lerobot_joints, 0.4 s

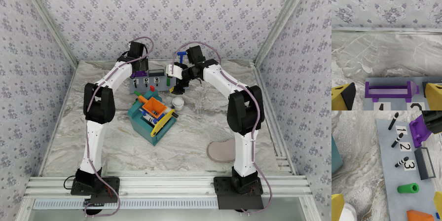R joints 21 122 103 -35 -31 -63, 471 -31 151, 27 66 -70, 95 -5 32, 92. L joints -19 141 124 -31 -17 -14, 621 163 112, 70 10 -70, 8 -100 -5, 72. Camera -112 -3 855, 50 1 -86, 0 -100 -1
{"right_j1.pos": 21.3, "right_j2.pos": 121.7, "right_j3.pos": 102.7, "right_j4.pos": -35.4, "right_j5.pos": -31.2, "right_j6.pos": -63.1, "right_grip.pos": 99, "left_j1.pos": -18.8, "left_j2.pos": 140.5, "left_j3.pos": 124.3, "left_j4.pos": -31.0, "left_j5.pos": -17.2, "left_j6.pos": -13.6, "left_grip.pos": 77}

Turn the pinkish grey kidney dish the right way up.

{"right_j1.pos": 18.3, "right_j2.pos": 113.9, "right_j3.pos": 93.2, "right_j4.pos": -44.6, "right_j5.pos": -27.4, "right_j6.pos": -71.2, "right_grip.pos": 100, "left_j1.pos": -20.0, "left_j2.pos": 129.8, "left_j3.pos": 116.8, "left_j4.pos": -31.6, "left_j5.pos": -16.5, "left_j6.pos": -13.9, "left_grip.pos": 39}
